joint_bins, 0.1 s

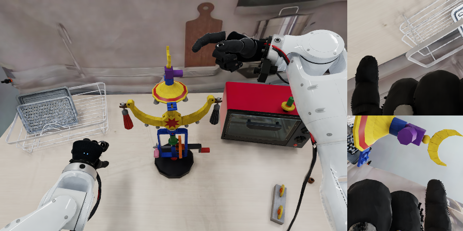R joints -44 -66 79 -75 16 8 64, 507 -85 470, -54 79 30, -71 -61 35, 52, tips -23 -121 197, -14 -193 196, -4 -127 90, 6 -125 86, 10 -127 69. L joints 95 -41 -58 -116 82 38 -21, 441 245 141, 30 -7 -95, 92 30 26, 31, tips -29 138 190, -22 173 183, -11 134 94, -1 132 80, 10 126 67. Camera 95 -10 697, 69 2 -72, 0 -100 -3

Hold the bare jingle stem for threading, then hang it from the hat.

128 128 128 128 128 128 128 152 128 128 128 128 128 128 128 128 128 128 128 128 128 128 128 127 127 125 137 118 121 137 94 128 128 128 128 128 128 128 128 128 128 128 128 128 128 128
